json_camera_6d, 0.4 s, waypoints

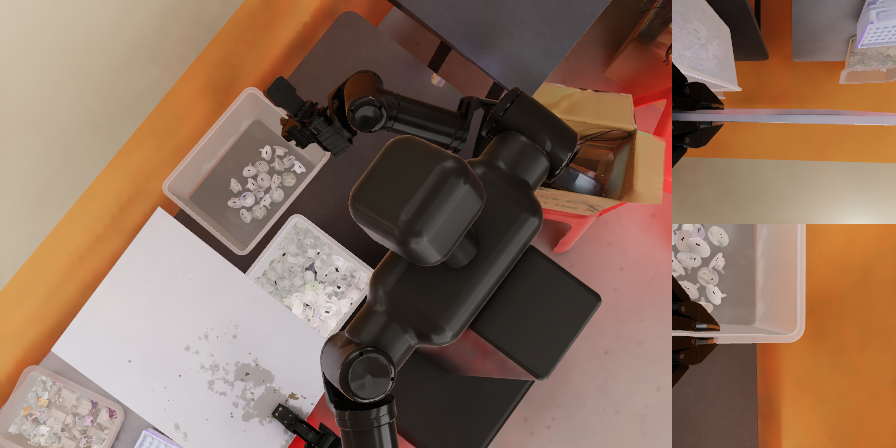R -99 -219 1936, -39 -19 90, 64 -76 12, 5. L -108 368 1794, -80 -59 6, 2 -13 -99, 9. Camera 2018, 0 -15 -99
{"right": {"position": [-0.099, -0.219, 1.936], "rotation": [-0.659, -0.623, -0.421, 0.640, -0.759, 0.120], "gripper": 0.005}, "left": {"position": [-0.108, 0.368, 1.794], "rotation": [-0.594, 0.795, -0.119, 0.021, -0.133, -0.991], "gripper": 0.009}}

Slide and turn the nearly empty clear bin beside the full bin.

{"right": {"position": [-0.134, -0.169, 1.930], "rotation": [-0.667, -0.616, -0.418, 0.630, -0.767, 0.125], "gripper": 0.000}, "left": {"position": [-0.108, 0.368, 1.794], "rotation": [-0.593, 0.796, -0.119, 0.021, -0.133, -0.991], "gripper": 0.000}}
